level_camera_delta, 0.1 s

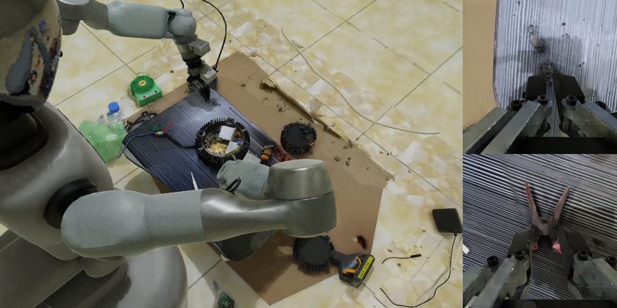R 10 1168 581, -4 96 27, 87 16 -46, 23. L -81 1175 1002, 25 94 -24, -70 0 -72, 9. Camera 1187, 0 84 55, 100 0 0

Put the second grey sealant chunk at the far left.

R499500501500499500512 L500500500500500500516
